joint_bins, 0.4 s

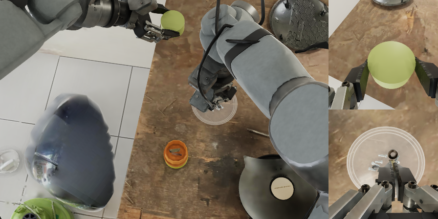R joints -139 -69 61 66 16 30 -45, 562 -224 21, 0 0 -100, 47 88 0, 6. L joints -8 -77 51 -46 -52 20 36, 708 -114 107, 31 -70 -64, -92 -40 0, 55. Camera 202 -161 960, 33 4 -94, 13 -99 0

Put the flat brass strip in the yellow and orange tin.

145 123 133 137 143 124 111 0 128 128 128 128 128 128 128 110
